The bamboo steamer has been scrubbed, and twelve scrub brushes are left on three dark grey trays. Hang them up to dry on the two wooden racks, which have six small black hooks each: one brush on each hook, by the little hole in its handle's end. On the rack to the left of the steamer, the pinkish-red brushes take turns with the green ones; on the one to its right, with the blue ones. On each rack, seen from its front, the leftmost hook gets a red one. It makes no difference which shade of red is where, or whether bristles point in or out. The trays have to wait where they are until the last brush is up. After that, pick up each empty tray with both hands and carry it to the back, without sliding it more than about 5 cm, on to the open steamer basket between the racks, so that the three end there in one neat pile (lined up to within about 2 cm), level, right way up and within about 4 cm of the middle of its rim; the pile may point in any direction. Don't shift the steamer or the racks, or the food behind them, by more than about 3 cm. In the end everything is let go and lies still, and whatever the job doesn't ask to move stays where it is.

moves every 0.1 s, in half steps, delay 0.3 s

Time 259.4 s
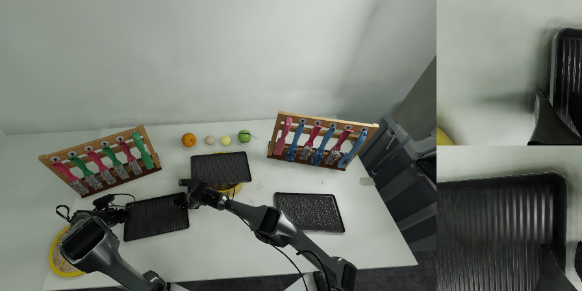C552 R461728348464591519593533518023 L398728335523590538593468519023

R503526500497500498488 L489510504502498501487
R503526500497500498482 L496512502500500500483
R500526500497500498487 L504514501500500497489
R500524497 L507512501
R501524496 L507510498
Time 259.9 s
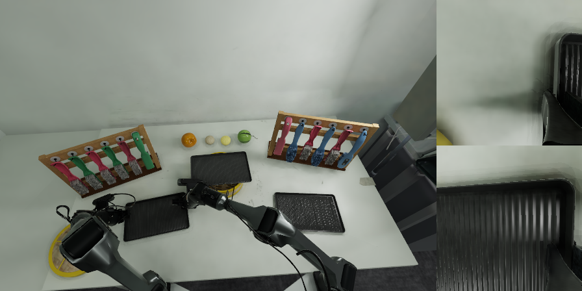C552 R460729349463591519592534518003 L397729336522590539593469519003

R499524494 L508510499
R499524494 L508510499
R501524493 L507510498
R502524494 L507510498
R500500500500500500498 L500500500500500500497
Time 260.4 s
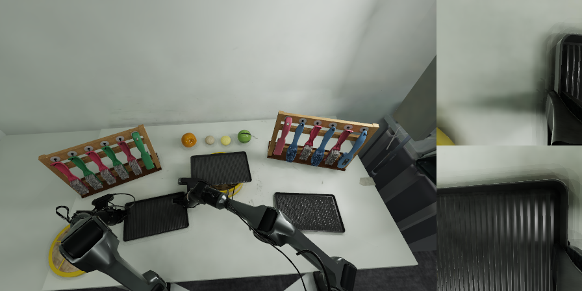C552 R460729349462591519592534519003 L397729336521589539593469520003

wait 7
R502496497 L502494497
R502488494 L502488494
R507472488 L507472488
R510456480 L511456483
R524422473 L524420476
R536394470 L537394473
R556382478 L556384480
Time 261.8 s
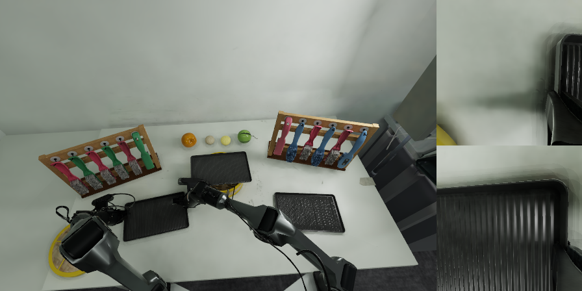C552 R460728349462591519592534519003 L397727335521590539593469520003

R571382484500502497498 L570386489500504497497
R586394501 L585398508
R594404513500504497498 L594404523500504497497
R590422522 L591422533500506500497
R583438524500504500498 L584436535
